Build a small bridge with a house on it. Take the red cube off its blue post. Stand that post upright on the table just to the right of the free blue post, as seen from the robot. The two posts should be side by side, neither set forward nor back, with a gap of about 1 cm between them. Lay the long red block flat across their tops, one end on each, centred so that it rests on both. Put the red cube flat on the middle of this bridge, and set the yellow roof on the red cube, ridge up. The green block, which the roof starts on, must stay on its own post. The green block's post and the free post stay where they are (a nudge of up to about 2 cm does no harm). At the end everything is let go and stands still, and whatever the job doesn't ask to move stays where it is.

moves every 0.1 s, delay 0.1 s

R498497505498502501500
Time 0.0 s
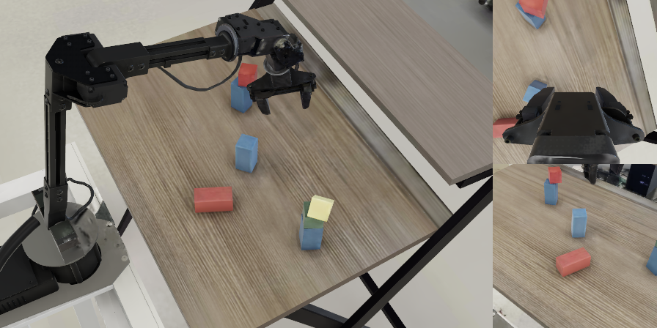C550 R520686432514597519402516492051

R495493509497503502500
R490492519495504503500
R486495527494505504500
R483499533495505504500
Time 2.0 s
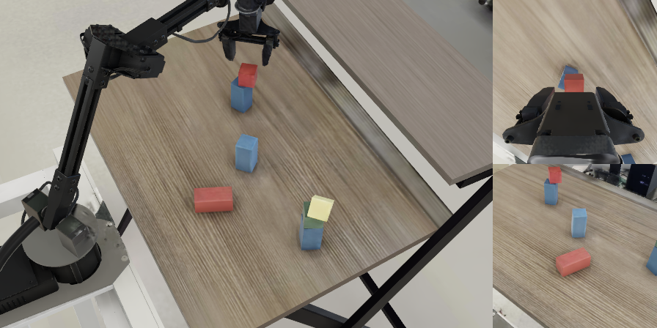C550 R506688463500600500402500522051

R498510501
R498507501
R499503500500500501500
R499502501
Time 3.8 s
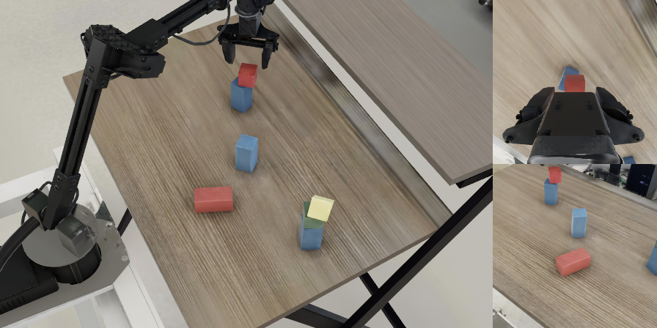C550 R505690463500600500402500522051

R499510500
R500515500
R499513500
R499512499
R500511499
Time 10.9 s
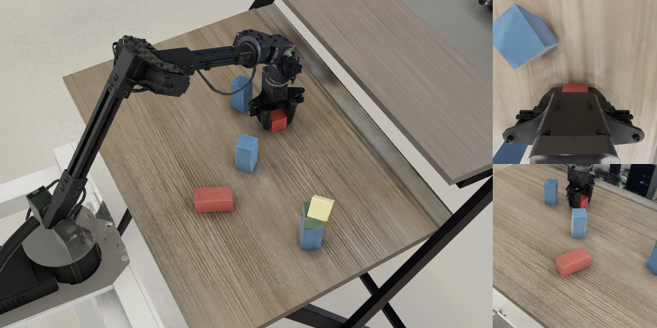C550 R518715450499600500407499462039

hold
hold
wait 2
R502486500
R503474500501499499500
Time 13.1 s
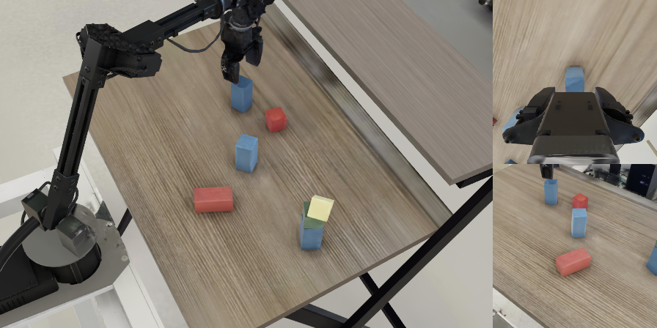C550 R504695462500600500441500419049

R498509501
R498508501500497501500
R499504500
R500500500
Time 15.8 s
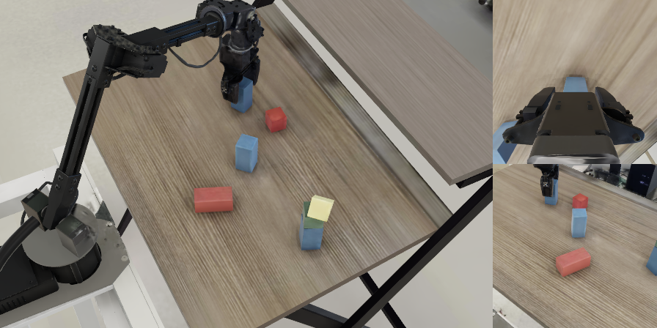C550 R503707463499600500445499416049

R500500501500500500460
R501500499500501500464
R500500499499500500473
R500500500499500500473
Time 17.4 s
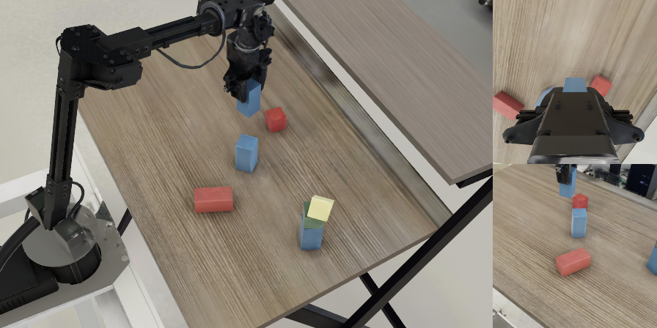C550 R506690443499600500429499430028

R506487473499509499490
R507490471500509498490
R508494466500511498490
R510493462500512497490
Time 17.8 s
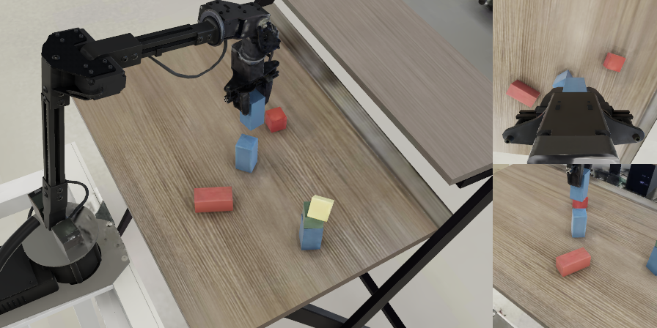C550 R507686430498600500420498440028

R510503464500512497490
R509514467500512498490
R505524478499510500490
R502524489498508500490
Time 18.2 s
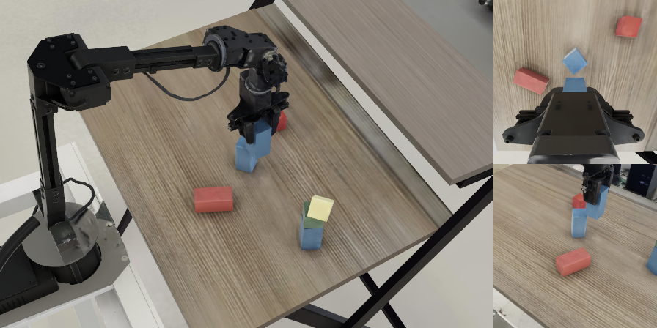C550 R510691418499600501412500452028

R501516495498505500490
R501515497
R502516498
R501515497
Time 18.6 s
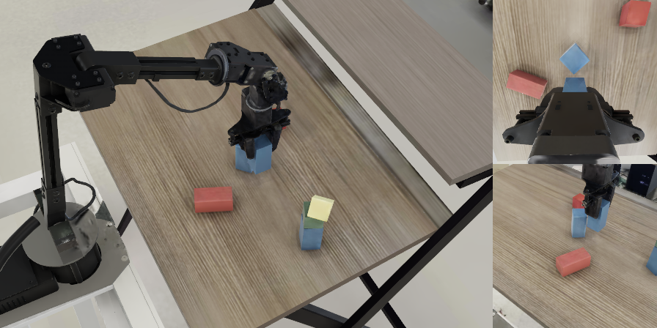C550 R510697418499600501411500455028

R501509497
R501507497
R501507498
R501508497
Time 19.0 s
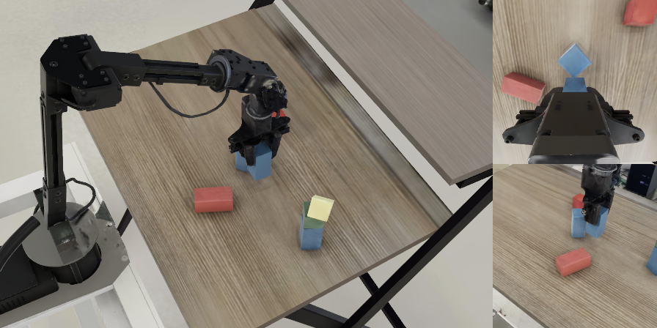C550 R510700418499600501411499455028

R501508497
R501507498
R501507497
R501503498
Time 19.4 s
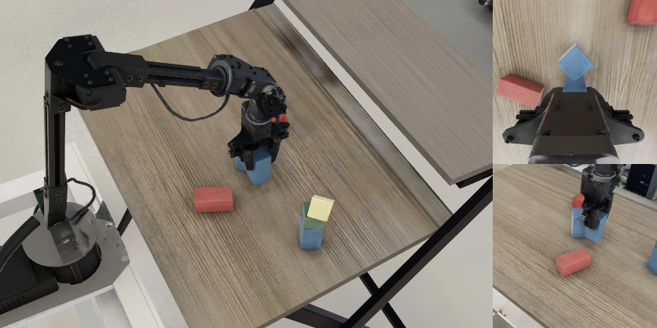C550 R510703418499600501411499455028

R501500499
hold
hold
hold
hold
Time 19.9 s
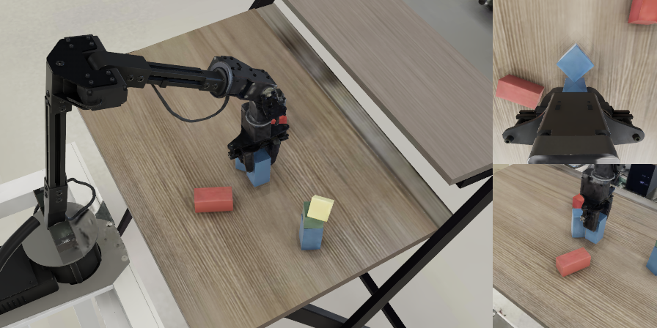C550 R510704418499600500410499456028

hold
hold
hold
hold
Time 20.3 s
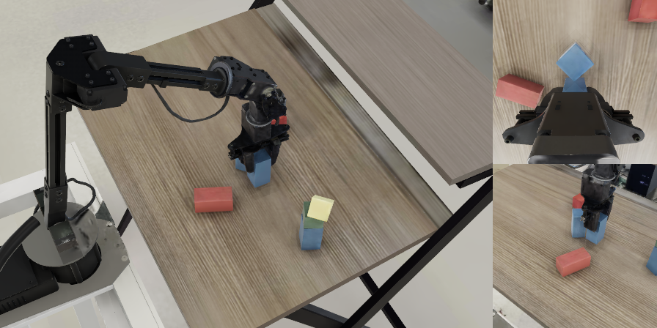C550 R510704417499600500410499456028

R500504499
R500507499
R500508499
R499507499
R499505499
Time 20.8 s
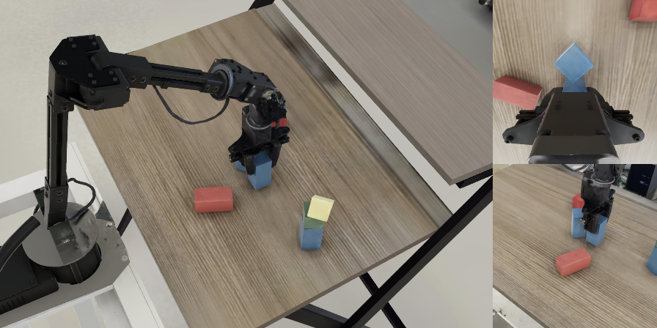C550 R510705417500600500410500456028

R500505499
R500504499
R499501501
hold
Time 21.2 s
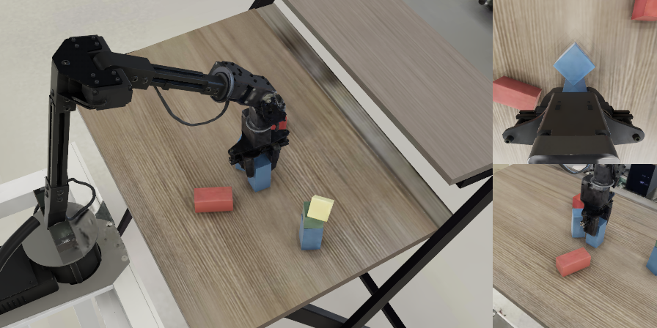C550 R510707417500600500410500456028

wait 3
R500501500501500501524
R500501500501500501524
R499501500500499500519
hold
hold
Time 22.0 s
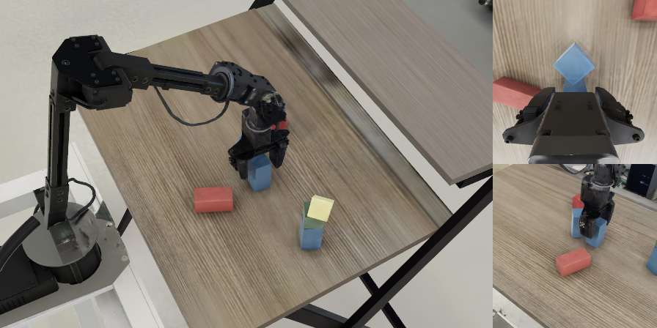C550 R510707417500600500410500456049

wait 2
R502487500
R503474501500500498500
R500474500500495499500
R500474499501489498500
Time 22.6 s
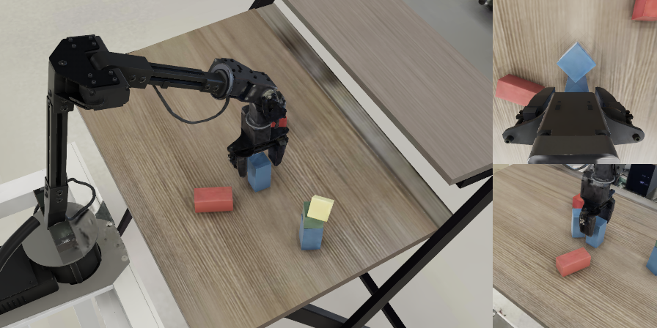C550 R510703417499600499410498456049

R495481496501484500500
R489485493501481501500
R486487492501481501500
R485489490500482501500
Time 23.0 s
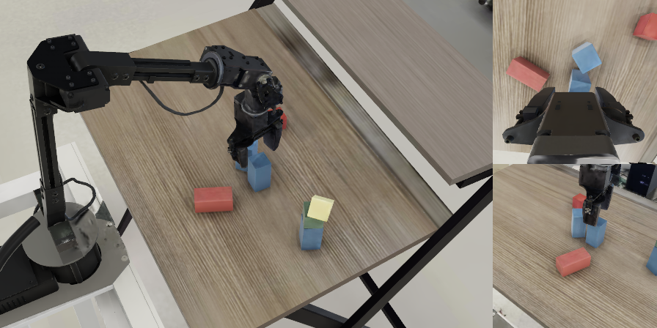C550 R507696415501600500427500432049

R486492491501482500500
R487495491502481499500
R486498490501481499500
R486499490501482500500
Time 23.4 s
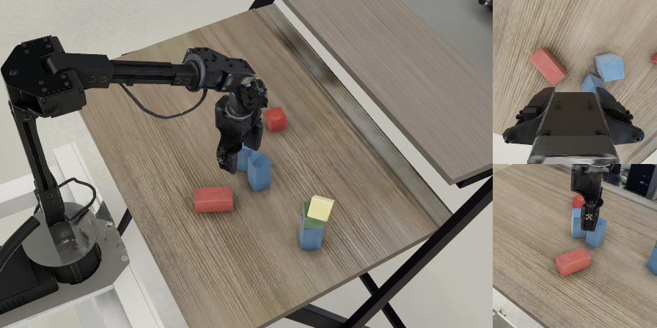C550 R502695412500600499446499416049

R487501492501483500500
R488502492501484499500
R489505492501484499500
R490506493501484499500
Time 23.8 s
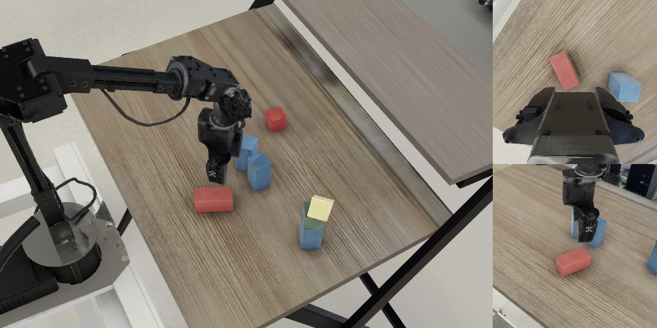C550 R496696408500600499473499404049

R491508493500483500500
R492509494500484500500
R495511496500487500500
R497510498500490501500
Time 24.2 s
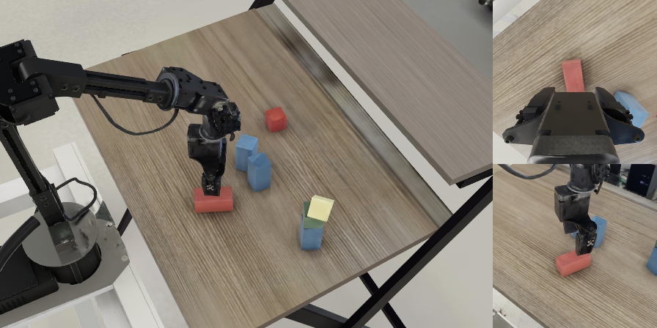C550 R493700406500600499496499400049

R499509498500492501500
R499508498500493501500
R499506499499496501500
R499505499
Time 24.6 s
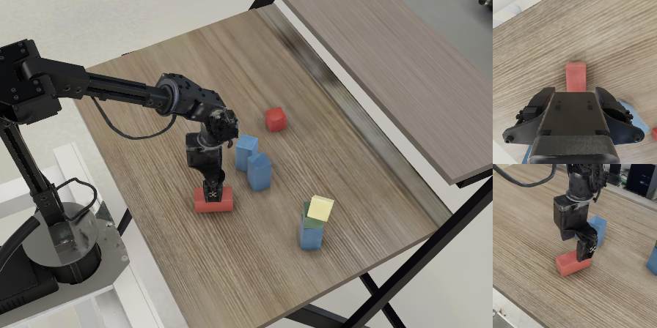C550 R493703406500600499505499400049

R500507500
R500508500500498500500
R499504500
R498501501
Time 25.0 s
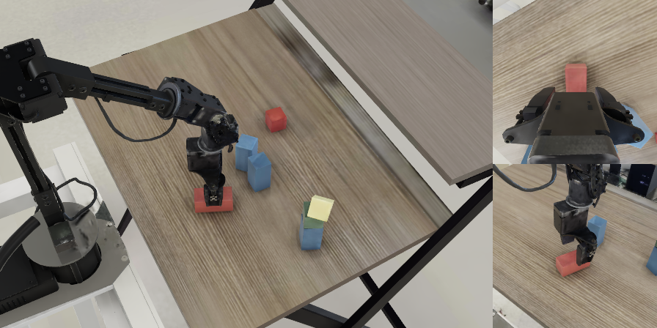C550 R493705406500600499505499400049

hold
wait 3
R499507500500500501500
R498513500
R499512500
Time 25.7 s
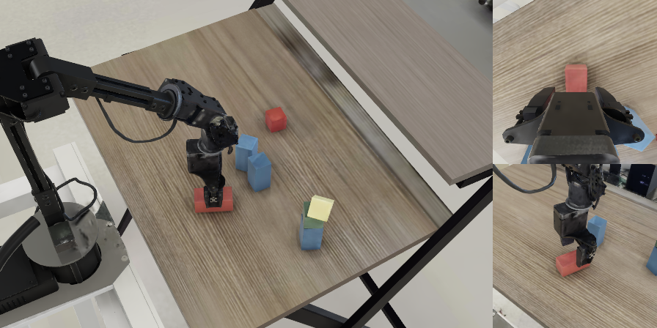C550 R492707406500600499506499400049

R499510500
R500509500501500501500
R499509500
R499508500
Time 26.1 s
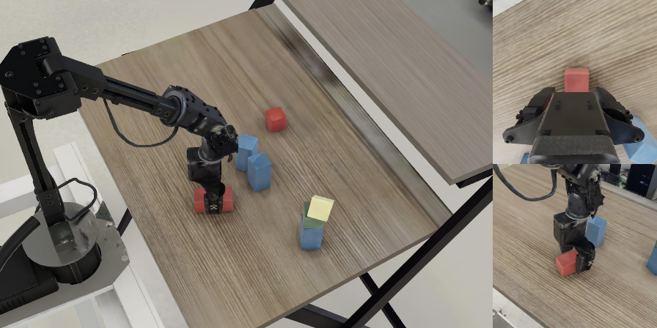C550 R492711406499600499507499400049

R499506500
R500505500
R500505500
R500503501
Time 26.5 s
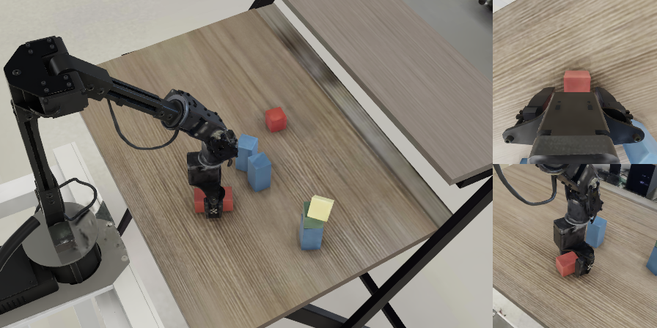C550 R492713406499600499507499400049

R500500501
hold
hold
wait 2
R500500501501500500460
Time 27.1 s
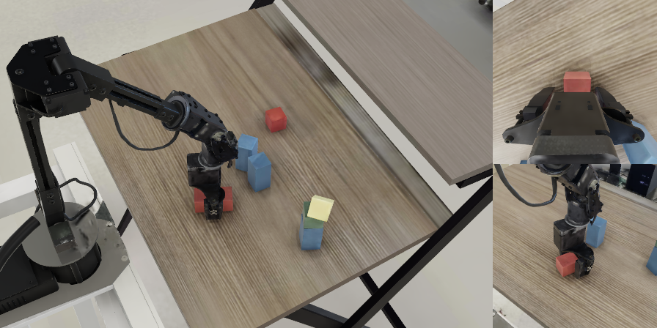C550 R492714406498600499507499400049

R500500501500500500460
R500500501500501500464
R501500500500501499472
R501500500500500500472
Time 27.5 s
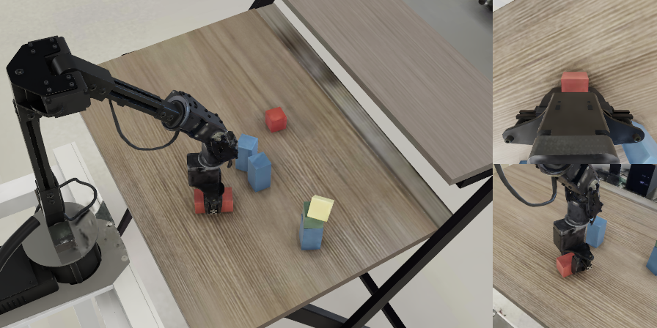C550 R492714406498600499507499400028

R500499501500500500472
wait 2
R502489501500500499490
R503478501500499499490
R502475500500504499490
R503473502501509497490
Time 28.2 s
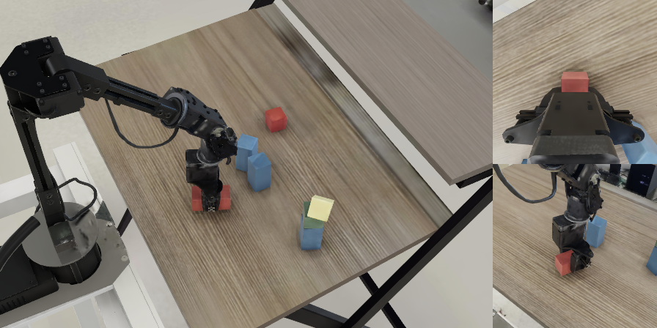C550 R491710406497600498507499400028

R503475505501514498490
R504477507500517499490
R506479508500519499490
R507480509501518499490
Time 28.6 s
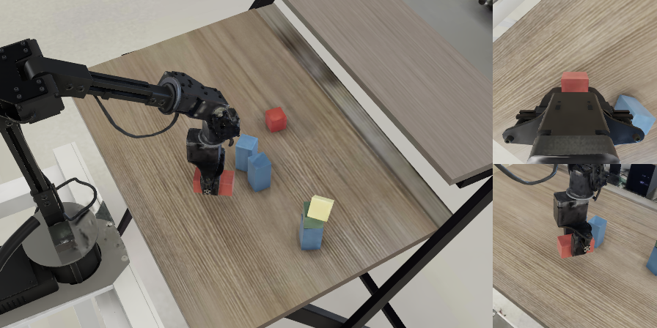C550 R493700407497600499481498402028

R508484510500518499490
R509487512499519500490
R509489513499518501490
R510489514500518501490
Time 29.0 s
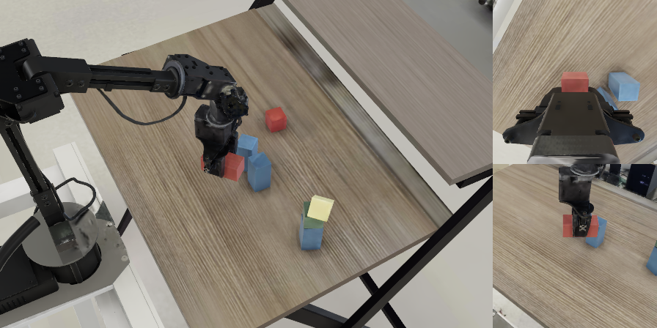C550 R496695410499600500457499410028

R511491514500518500490
R510493514500517500490
R510494515500517501490
R510496515499517501490
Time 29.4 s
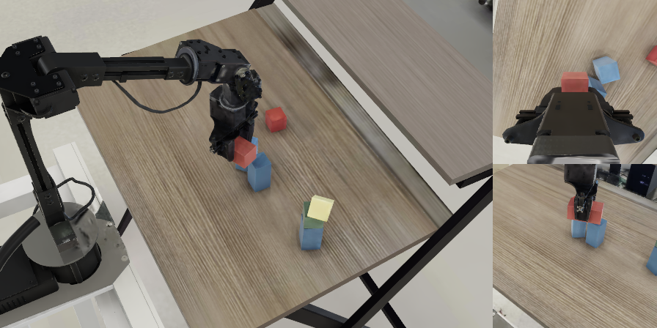C550 R502691416499600500432499427028

R511498516499517500490
R510501516499516500490
R509505514500515500490
R507508509500513500490
